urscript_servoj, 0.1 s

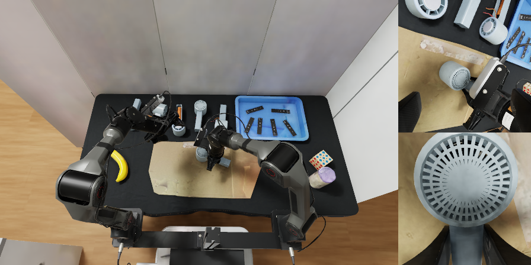R joints 46 120 -77 -3 51 -21, 272 -31 36, 1 0 -100, 93 -36 1, 26. L joints -11 87 -59 -40 50 -13, 317 135 203, 23 -56 -80, 34 -72 60, 86. Camera -110 30 1013, 46 1 -89, 2 -100 0
servoj([0.7977, 2.0918, -1.3366, -0.0466, 0.8903, -0.3747]) # right
rq_move(188) # right
servoj([-0.1961, 1.5241, -1.0334, -0.6980, 0.8813, -0.2339]) # left
rq_move(35) # left

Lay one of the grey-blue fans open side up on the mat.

servoj([0.7787, 1.9975, -1.3160, -0.0594, 0.9181, -0.3645]) # right
rq_move(255) # right
servoj([-0.2233, 1.6215, -1.0688, -0.8737, 0.9331, -0.2711]) # left
rq_move(39) # left
